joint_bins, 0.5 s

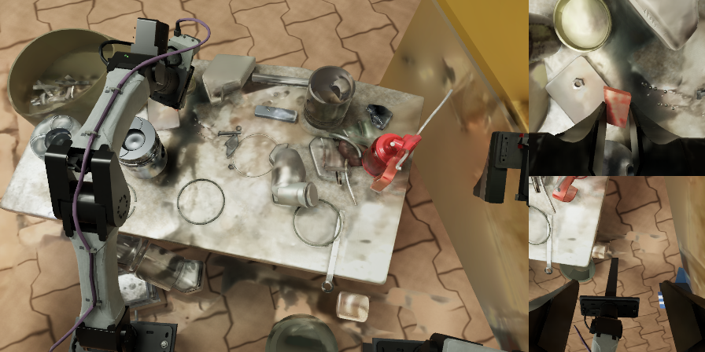R joints -10 86 109 -88 -6 -9, 274 -344 305, 44 3 -90, 2 -100 -3, 87. L joints -3 134 117 -45 8 16, 538 263 70, 46 -16 -87, -36 -93 -2, 22. Camera 45 36 888, 36 1 -93, 7 -100 2

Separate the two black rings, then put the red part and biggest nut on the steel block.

128 128 128 128 128 128 255 137 128 121 134 132 137 0
